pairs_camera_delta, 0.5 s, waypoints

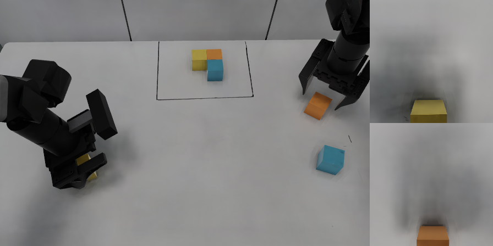R 313 -57 666, 20 35 92, 79 49 -36, 74. L -226 97 597, 29 46 84, 39 74 -54, 74. Camera 571, -3 -57 -82

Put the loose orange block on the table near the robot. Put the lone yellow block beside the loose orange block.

R: position x=+0 y=+16 z=+13 rotation rx=-1.3 ry=+0.2 rz=-0.1 | L: position x=+1 y=+2 z=+8 rotation rx=+0.1 ry=-0.1 rz=-0.5
